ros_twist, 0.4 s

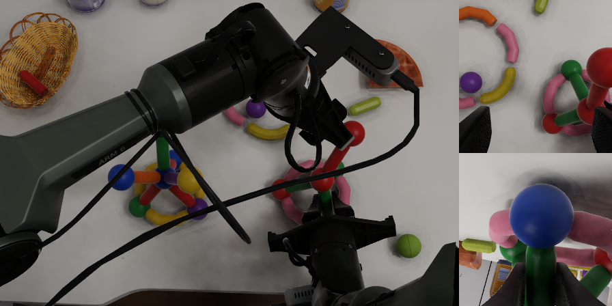R 209 -124 52, 77 -4 -63, -11 97 -20, 17. L 290 -78 206, 24 -28 -93, -74 -68 2, 63. Camera -2 4 805, 36 1 -93, 2 -100 -1

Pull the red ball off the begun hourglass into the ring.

right_twist: {linear: {x: 0.000, y: 0.000, z: 0.000}, angular: {x: 0.00, y: 0.00, z: 0.00}}
right_gripper: {position: 0.005}
left_twist: {linear: {x: -0.030, y: -0.078, z: -0.026}, angular: {x: -0.03, y: -0.07, z: -0.29}}
left_gripper: {position: 0.064}
